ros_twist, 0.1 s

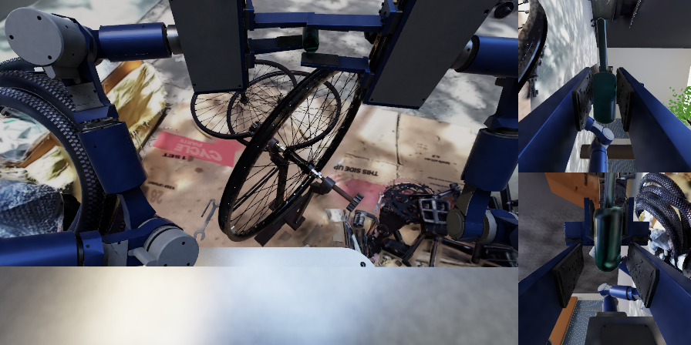R 443 -71 735, 14 99 0, 0 0 -100, 43. L 476 -64 732, 12 -99 1, 0 1 100, 22. Base. Camera 120 2 918, 54 0 -84, 0 -100 0

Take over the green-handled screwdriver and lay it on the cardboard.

right_twist: {linear: {x: -0.006, y: -0.066, z: 0.036}, angular: {x: 0.11, y: -0.02, z: 0.00}}
right_gripper: {position: 0.043}
left_twist: {linear: {x: -0.001, y: 0.073, z: -0.013}, angular: {x: 0.00, y: 0.03, z: 0.05}}
left_gripper: {position: 0.000}
cmd_vel: {linear: {x: 0.000, y: 0.000}, angular: {z: 0.00}}
